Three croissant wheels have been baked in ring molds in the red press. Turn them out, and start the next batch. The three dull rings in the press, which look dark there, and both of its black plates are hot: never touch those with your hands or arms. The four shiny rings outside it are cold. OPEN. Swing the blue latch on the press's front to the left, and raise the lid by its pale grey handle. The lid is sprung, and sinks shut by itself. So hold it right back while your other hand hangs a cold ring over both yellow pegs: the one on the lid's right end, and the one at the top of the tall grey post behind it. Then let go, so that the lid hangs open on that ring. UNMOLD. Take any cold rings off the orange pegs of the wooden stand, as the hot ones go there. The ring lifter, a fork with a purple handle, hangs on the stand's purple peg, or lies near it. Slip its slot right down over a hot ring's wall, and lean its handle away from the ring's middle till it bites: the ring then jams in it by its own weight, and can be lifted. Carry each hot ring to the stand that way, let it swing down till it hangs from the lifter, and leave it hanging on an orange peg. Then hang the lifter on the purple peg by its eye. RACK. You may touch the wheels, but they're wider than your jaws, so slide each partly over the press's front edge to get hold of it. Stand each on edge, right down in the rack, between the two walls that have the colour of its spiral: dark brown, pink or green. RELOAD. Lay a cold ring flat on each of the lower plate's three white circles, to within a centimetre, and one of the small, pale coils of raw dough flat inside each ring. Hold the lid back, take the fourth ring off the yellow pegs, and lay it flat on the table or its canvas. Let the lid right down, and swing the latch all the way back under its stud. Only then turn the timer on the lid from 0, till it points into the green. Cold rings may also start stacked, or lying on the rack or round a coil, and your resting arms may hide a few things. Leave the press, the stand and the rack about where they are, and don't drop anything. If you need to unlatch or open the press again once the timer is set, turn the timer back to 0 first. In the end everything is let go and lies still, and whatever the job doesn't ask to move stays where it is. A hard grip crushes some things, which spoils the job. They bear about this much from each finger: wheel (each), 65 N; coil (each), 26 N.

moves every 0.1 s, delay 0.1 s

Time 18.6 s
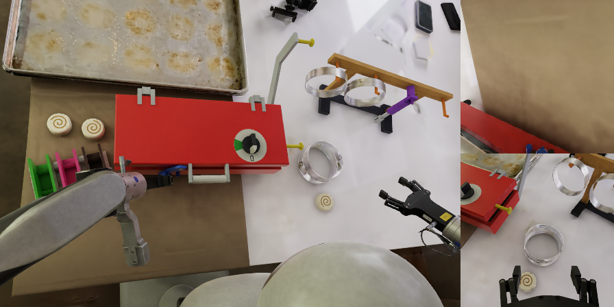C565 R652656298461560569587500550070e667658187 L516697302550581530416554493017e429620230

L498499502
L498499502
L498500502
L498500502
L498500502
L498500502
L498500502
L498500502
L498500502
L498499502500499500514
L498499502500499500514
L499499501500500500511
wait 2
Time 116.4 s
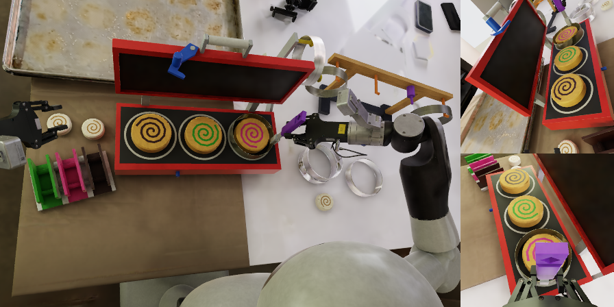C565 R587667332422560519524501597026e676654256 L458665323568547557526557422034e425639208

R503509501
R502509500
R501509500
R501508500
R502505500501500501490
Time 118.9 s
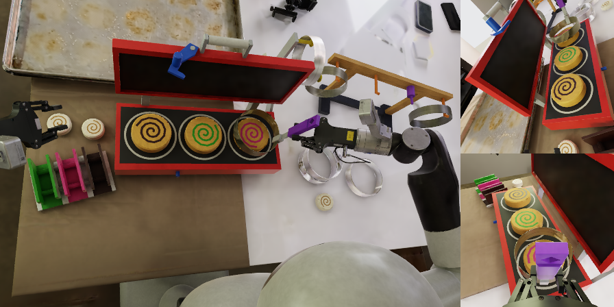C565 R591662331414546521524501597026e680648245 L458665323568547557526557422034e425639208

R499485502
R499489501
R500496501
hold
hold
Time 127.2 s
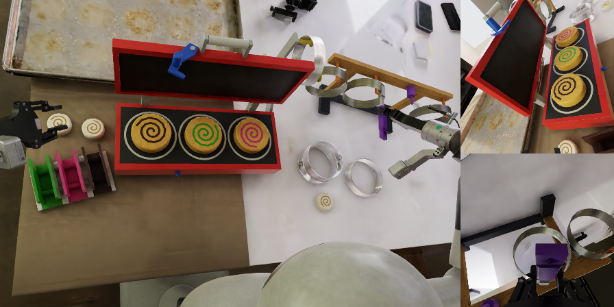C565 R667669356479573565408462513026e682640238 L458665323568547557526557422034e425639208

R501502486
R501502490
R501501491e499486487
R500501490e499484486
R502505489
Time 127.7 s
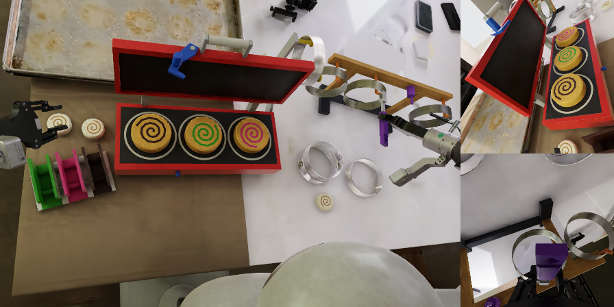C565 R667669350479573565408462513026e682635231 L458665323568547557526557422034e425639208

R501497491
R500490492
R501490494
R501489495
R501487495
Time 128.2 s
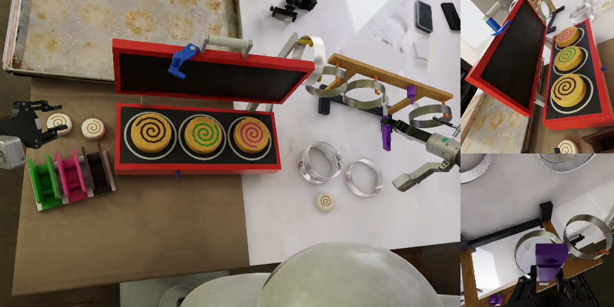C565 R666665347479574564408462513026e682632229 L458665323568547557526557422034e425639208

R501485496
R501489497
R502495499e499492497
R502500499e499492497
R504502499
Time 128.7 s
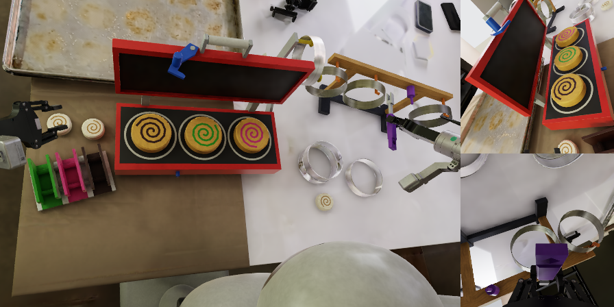C565 R666661346479574564408462513026e682631228 L458665323568547557526557422034e425639208

R502501499
R502500499
R502500500
hold
hold
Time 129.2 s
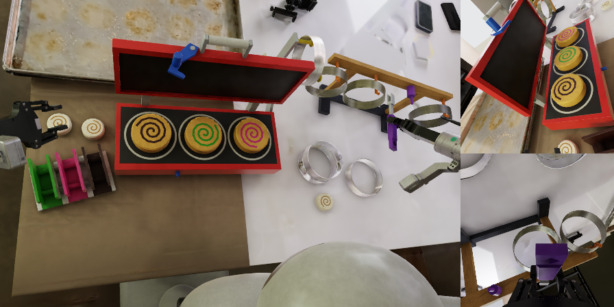C565 R667661346479574564408462514026e682630228 L458665323568547557526557422034e425639208

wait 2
R500500500501501501490e500499498
R497499502501502503490e500498498
R494497503502503506490e500498498
R493496506502505509490e499498498
R493495507503506513490e499497497
R494495508503509515490e499496496
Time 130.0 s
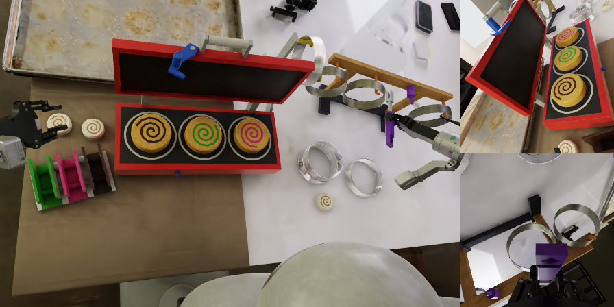C565 R663659349474568568416449518026e681629227 L458665323568547557526557422034e425639208

R496496508502511517490e499496495
R498495508501513518490e499496496
R502498508500515520490e499495495
R505500507499517521490e498495494
R510504505497519522490e498495494
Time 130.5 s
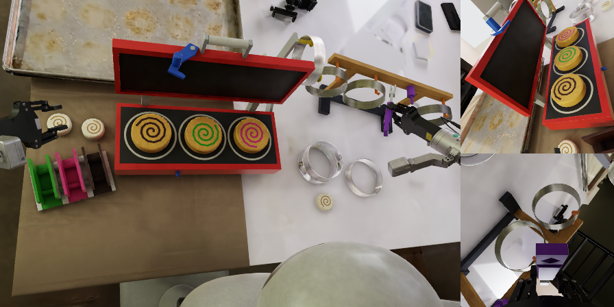C565 R663656354470556577452421538026e681627224 L458665323568547557526557422034e425639208

R513507502496519522490e498495494
R517511500495520522490e498494494
R519514497493521522490e498494494
R519518494491521522490e498495494
R518521491490521521490e498495495
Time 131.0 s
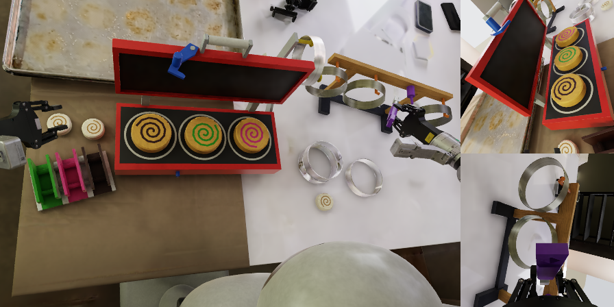C565 R671662354477555580506419558026e680624222 L458665323568547557526557422034e425639208

R517524488489520520490e498495495
R515525486489518518490e498495495
R512524485490517517490e498496496
R509522485490515515490e498496496
R507519486491512513490e499497497
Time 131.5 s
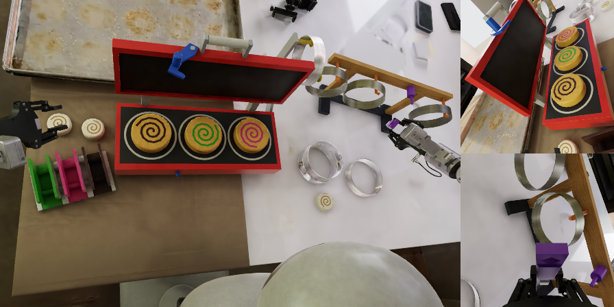C565 R677673348482564575548440564026e680622220 L458665323568547557526557422034e425639208

R505516488493510510490e499498497
R505513490494507507490e499498497
R502507493497504504490e499498498
R503503497499502502490e499499498
R502502498
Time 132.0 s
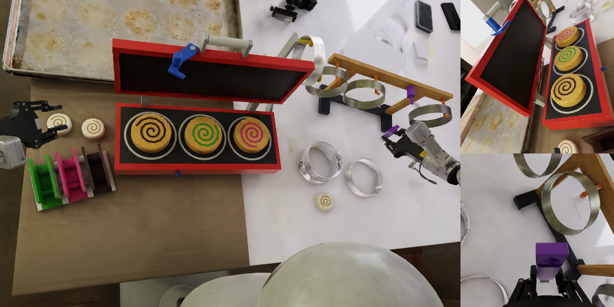C565 R678678345482567572559449563026e679621219 L458665323568547557526557422034e425639208

hold
hold
hold
R501499503501502501490e500501500
R504494512504507505490e502504503
R509489522507514510490e503509506
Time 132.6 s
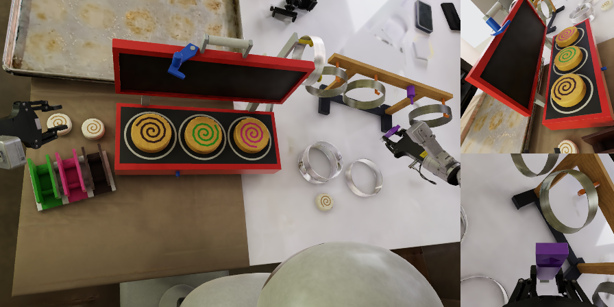C565 R679677346483565574563450559026e680623220 L458665323568547557526557422034e425639208

R515488528508519515490e505513510
R521490530508523518490e505516513
R526496528506526519490e505517515
R525504523503526520490e505518516
R522512516500525519490e504519517
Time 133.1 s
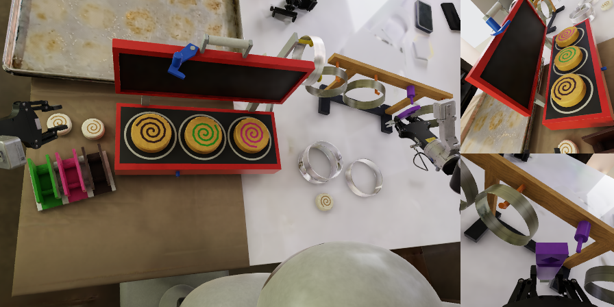C565 R693674361502554584596475513026e682630227 L458665323568547557526557422034e425639208

R516519510497523518490e503518516
R509523505495519517490e502515516
R504523502494514514490e501513514
R500519501494510510490e501510511
R498512501496505506490e500506507
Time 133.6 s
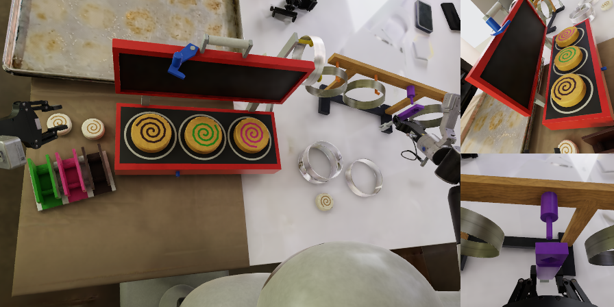C565 R697684363512564576599499486026e682636232 L458665323568547557526557422034e425639208

R498505501e500503503
R500502500
hold
hold
hold
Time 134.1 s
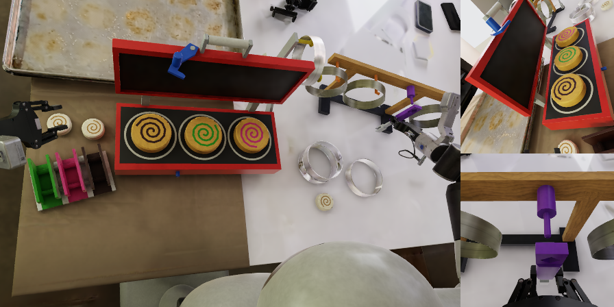C565 R697685363511565575599500485026e682638234 L458665323568547557526557422034e425639208

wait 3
R500501503
R501501507
R501501509
R500500510
R500499506
R499499506
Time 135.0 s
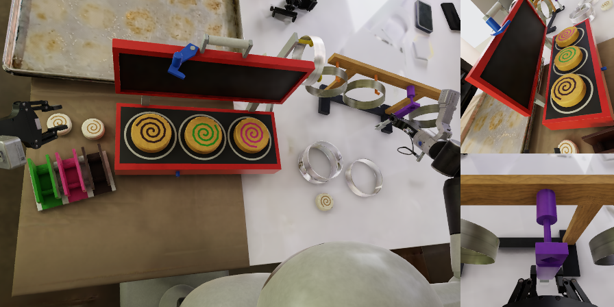C565 R697686366511565575599500485026e682640238 L458665323568547557526557422034e425639208

R501499506
R499499506
R500499505
R500499505
R500499506
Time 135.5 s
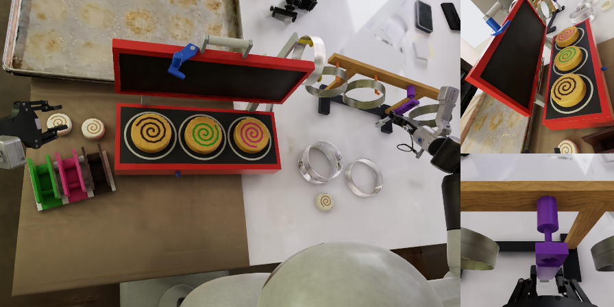C565 R698686369511565575599500485026e682642240 L458665323568547557526557422034e425639208

R500499504
R499499504
R500499504501500500490
R499500504
R500499504
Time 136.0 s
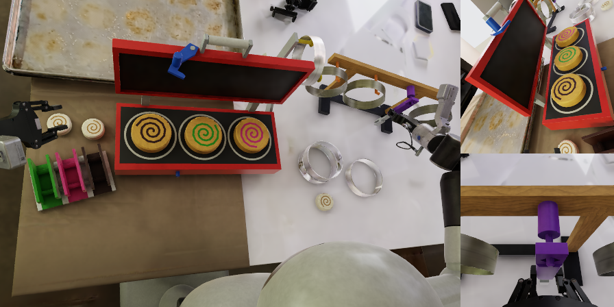C565 R698686370511565575599500485026e681643242 L458665323568547557526557422034e425639208

R500499504501500500490
R500499504
R501499504
R500499503
R499499502502500500490
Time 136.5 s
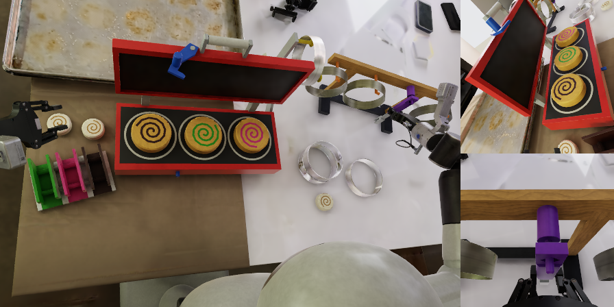C565 R698687372511564576599500485026e681644243 L458665323568547557526557422034e425639208

R500500503
R501502502
R501501502
R499501503501500500490
R500501503
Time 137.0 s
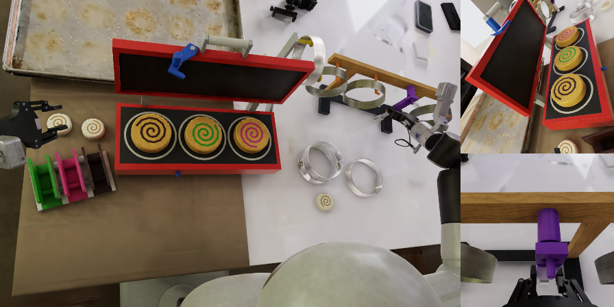C565 R698687373512563577599500485026e681645243 L458665323568547557526557422034e425639208

R500501502
hold
hold
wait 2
R501500500501500500540
R501499500501500500540
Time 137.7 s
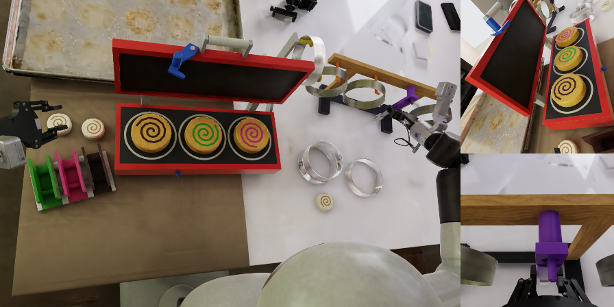C565 R698687374512562578599500485031e681645244 L458665323568547557526557422034e425639208

R500499499500500500538
R500499499500500500518
R500499499500500500505
hold
hold
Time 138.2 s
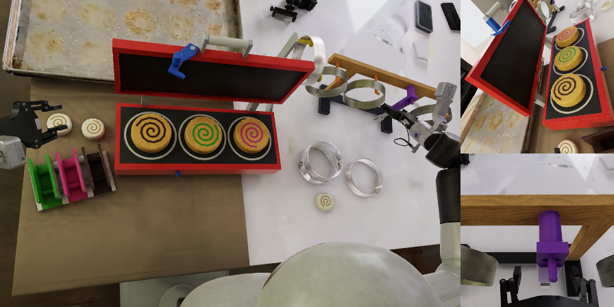C565 R698687374511562578599500485069e681644243 L458665323568547557526557422034e425639208

hold
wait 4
R500494496e501496495
R499481484501500499500e503486482
R498468470e504476467
R497464462e502471459
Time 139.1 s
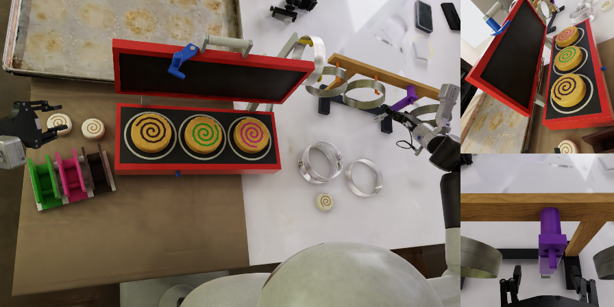C565 R697680368511561578599501485069e682640238 L458665323568547557526557422034e425639208

R495473461e499473462
R496485472499500500500e498482473
R499493488e499492489
R499498498
R499501500
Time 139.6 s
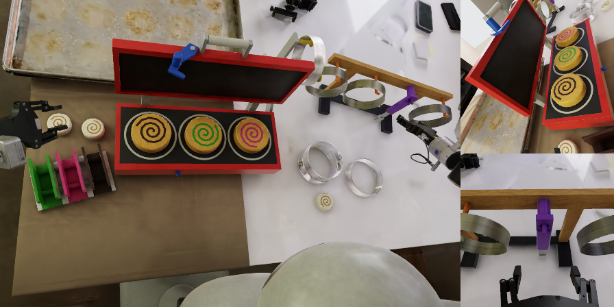C565 R696672356512562578599500485069e682632226 L458665323568547557526557422034e425639210

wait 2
L507502503500501502500e500500504
L524508512501505506500e499501517
L549513522503511510500e500501534
L573516528506516514500e502501549
L592517528510519516500e507500559
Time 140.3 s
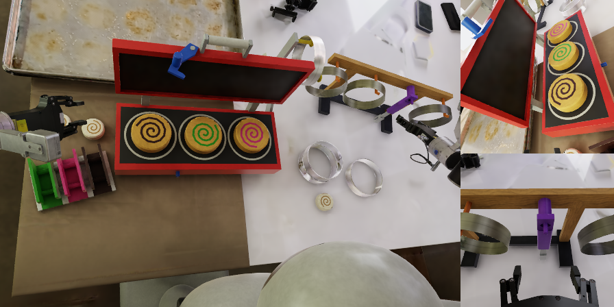C565 R695673356511562578599501485069e682632226 L479671334566556550503565424034e427639224

L605513524513522517500e513499564
L613508515517524517500e520497566
L616502505520525515500e526496563
L610498493520524512500e529496556
L596494486519522508500e529496546
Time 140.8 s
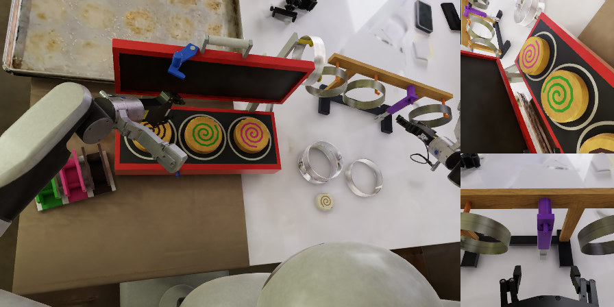C565 R695673356511562578599501485069e682632226 L533673341568560542457579457034e434638251

L575494483515518505500e525496534
L546496487509511502500e516497520
L519498494503504501500e506498507
L504500498
hold
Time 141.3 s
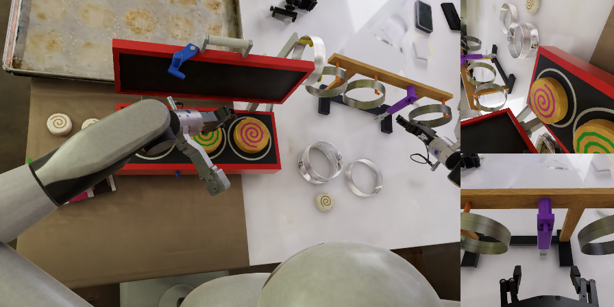C565 R695673356511562578599501485069e682632226 L549672337571558540449581471034e442637262

hold
hold
L503501501502501501500e503499503
L512507506506505507500e512497513
L524514511511509513500e525493524
L534517514515511518500e536489531
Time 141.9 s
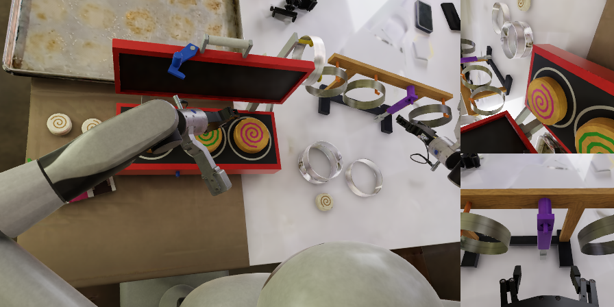C565 R695673356511562578599501485069e682632226 L555676341566563541436576486034e449635268

L538518516517513521500e544487533
L540516516519514522500e548486530
L536512515518512520500e546486524
L530508511515510516500e538488517
L519504507510506510500e525493510
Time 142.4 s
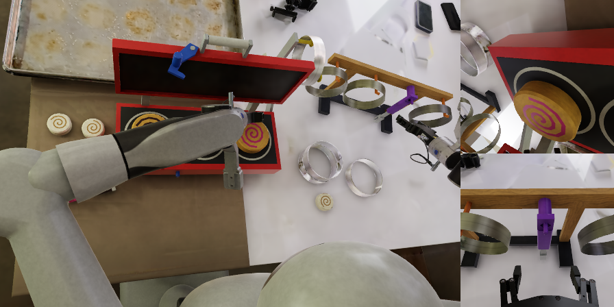C565 R695673356511562578599501485069e682632226 L571682349552570549415550518034e465630280

L508502502504503504500e511497504
hold
L499500502
hold
hold
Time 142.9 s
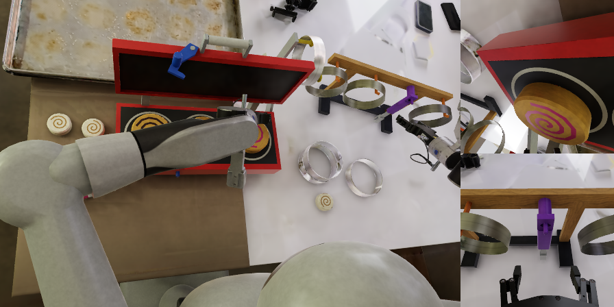C565 R695673356511562578599501485069e682632226 L573683350550570550414546522034e469629282

hold
hold
L500504503500500500467
L499508506500500500467
L499512506499500501479
L500513505
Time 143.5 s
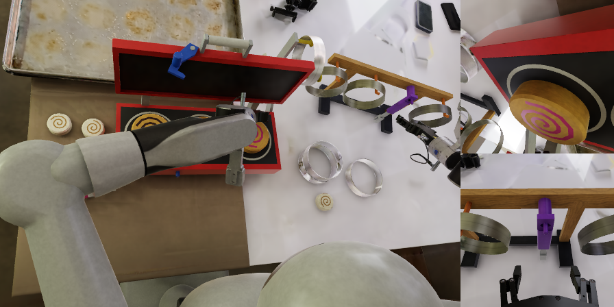C565 R695673356511562578599501485069e682632226 L573685352550571550414545522000e470630282

L501512505
L500513506
L499512505
L499512504
L501508491
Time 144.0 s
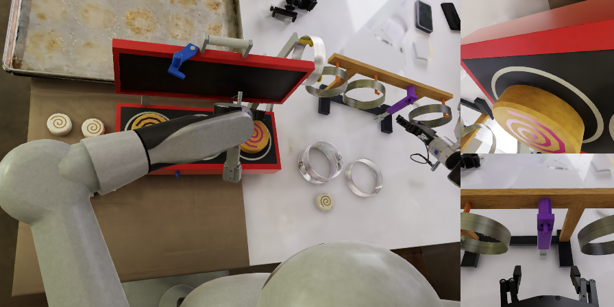C565 R695673356511562578599501485069e682632226 L572690355550571550414545522000e471632283

L502504478
L502502472
L502500472
L502499472
L503499472
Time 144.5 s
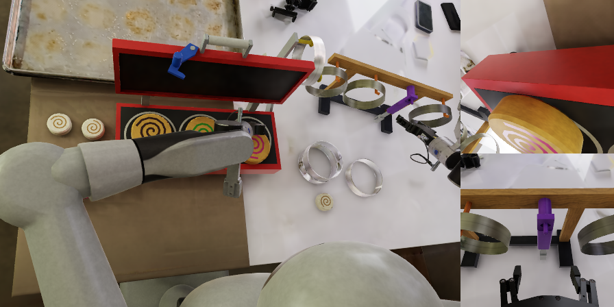C565 R695673356511562578599501485069e682632226 L573691343549571550413545522000e468632282

L502499474
L502499476
L502499484
L502499490
L500493496
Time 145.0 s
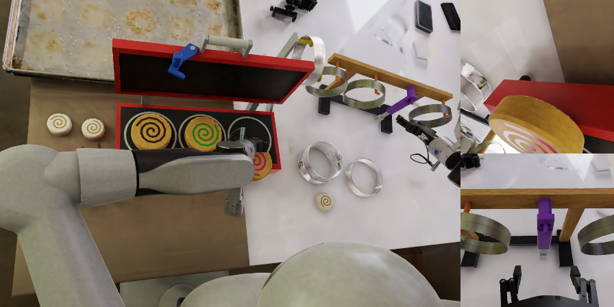C565 R695673356511562578599501485069e682632226 L574691333550571550413545522000e466630281

L500488499
L500476504
L500467507
L500476507
L500491503
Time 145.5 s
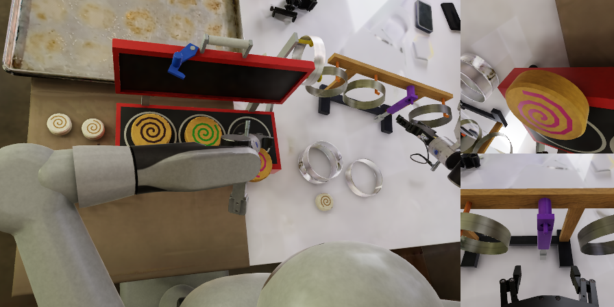C565 R695673356511562578599501485069e682632226 L575681335550571550414545522000e465627280

hold
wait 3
L490500506501500500500e493498496
L465502520502500501500e477491487
L436504531e461484474
L418504533e454483465
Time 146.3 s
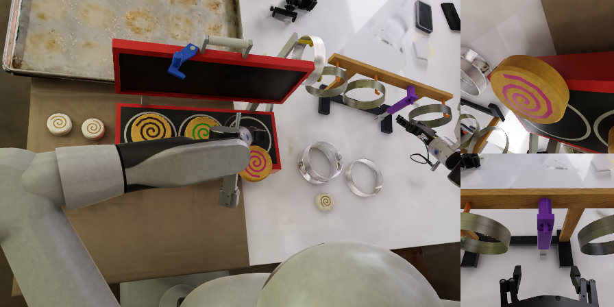C565 R695673356511562578599501485069e682632226 L557682342551571549414545524000e457624273

L420502525500497500500e459487464
L444501513499497499500e473493474
L476500505e489497488
L494500501
hold
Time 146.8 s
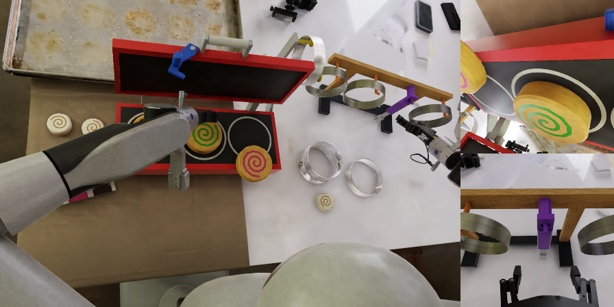C565 R695673356511562578599501485069e682632226 L539683346550571550414546521000e447621264

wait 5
L500509506
L499517511
L498522512
L499522512
L500514497
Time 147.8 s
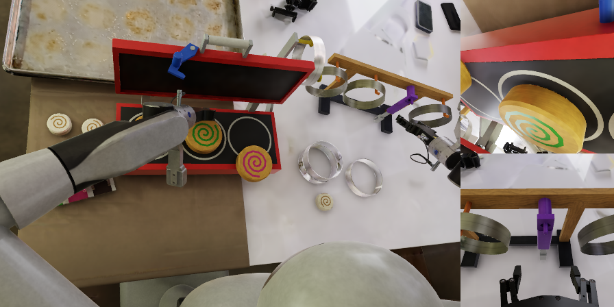C565 R695673356511562578599501485069e682632226 L538689350550570551414546522000e447622265

L501507482
L502502475
L502502472
L502502471
L502502472
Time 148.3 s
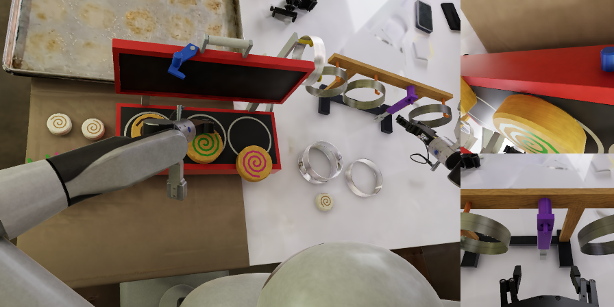C565 R695673356511562578599501485069e682632226 L540691338550570551414546521000e444623262

L502502475
L502502477
L501501484
L501501490
L500495497
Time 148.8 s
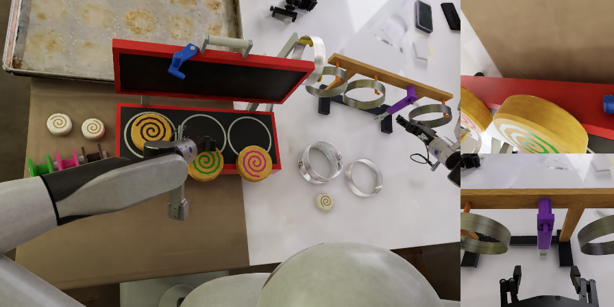C565 R695673356511562578599501485069e682632226 L541691330550570551414546522000e442623259

L500490500
L499477505
L499467508
L499476508
L500491504
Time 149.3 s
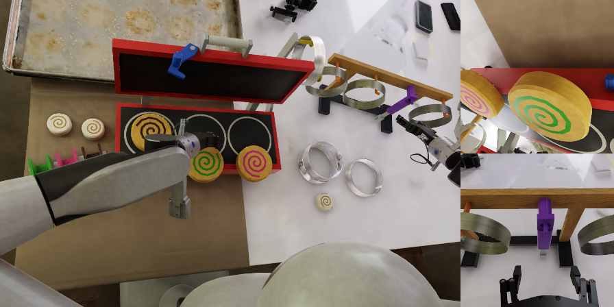C565 R695673356511562578599501485069e682632226 L541681331550571550414546522000e441620257

hold
hold
L491501507499500502500e500497498
L467505519498498506500e499489493
L438507531496495509500e497481486
L419503534495492510500e496478481
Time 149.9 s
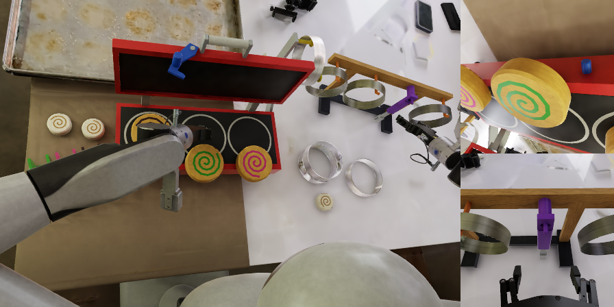C565 R695673356511562578599501485069e682632226 L528684337544576548410540518000e441616255

L420497529496492509500e497480482
L445495518497494506500e498487487
L475496508499497502500e499495495
L495499502
hold
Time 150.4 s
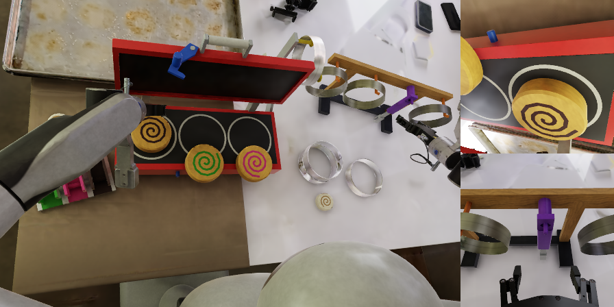C565 R695673356511562578599501485069e682632226 L505683343533582547406533509000e441610250

hold
hold
L499509505
L499518510
L499523510
L499523509e500516511
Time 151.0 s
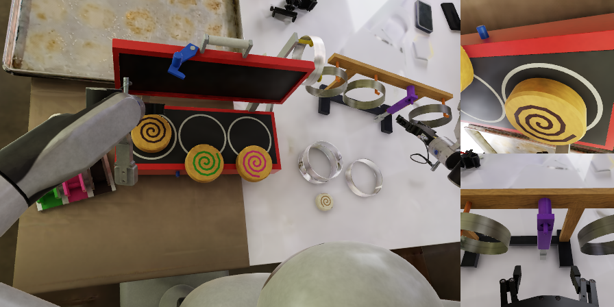C565 R695673356511562578599501485069e682632226 L504689347533582547406533510000e440613251

L500514495e493515500
L502506480
L503501474
L503499474
L502499473
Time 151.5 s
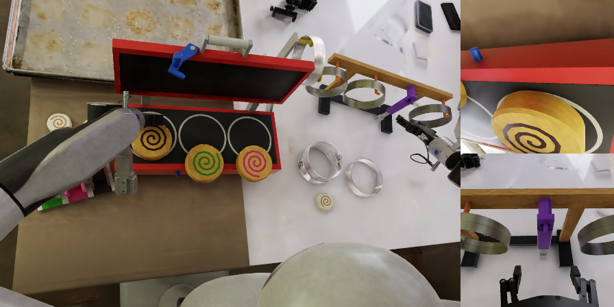C565 R695673356511562578599501485069e682632226 L505692339533582547406533509000e437616248

L502499473
L502500475
L502500478e489512485
L501499485e492511490
L502500490
